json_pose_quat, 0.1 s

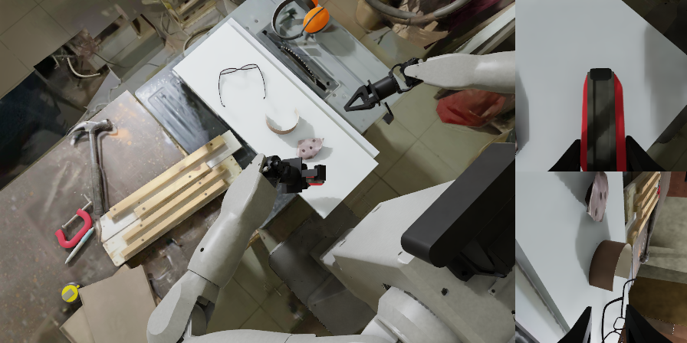R 384 -284 121, 30 86 -41, 14 39 91, 22. L 309 -31 93, -42 -42 -81, -71 71 1, 29. Camera 280 203 1152, 14 -13 -98, -68 -73 0
{"right": {"position": [0.384, -0.284, 0.121], "rotation": [0.091, 0.141, 0.827, 0.536], "gripper": 0.022}, "left": {"position": [0.309, -0.031, 0.093], "rotation": [0.288, 0.365, -0.877, 0.117], "gripper": 0.029}}

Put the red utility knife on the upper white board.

{"right": {"position": [0.386, -0.285, 0.123], "rotation": [0.096, 0.143, 0.826, 0.537], "gripper": 0.024}, "left": {"position": [0.294, -0.058, 0.096], "rotation": [0.284, 0.409, -0.857, 0.136], "gripper": 0.000}}
